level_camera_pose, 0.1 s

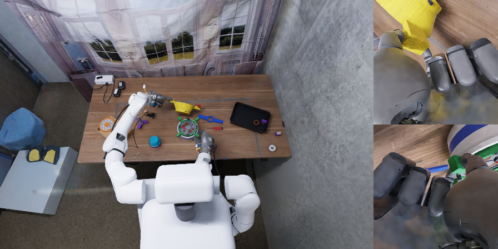R 58 1245 558, -40 82 42, -71 1 -70, 13, tips -45 -155 228, -45 -175 229, -17 -148 130, 6 -146 128, 25 -145 122. L -120 1173 794, 84 52 -16, -40 79 46, 38, tips -81 142 219, -82 191 220, -37 148 124, -17 150 123, 3 155 118. Camera 1335, -1 89 46, 100 1 0
R515811389460582542429501430013t500500500i500500500m500500500r500500500l500500500 L470793448584552484460579546038t500500500i500500500m500500500r500500500l500500500

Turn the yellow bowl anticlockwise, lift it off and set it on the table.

R515811389460582542429501430000 L470794447582556489458572556000
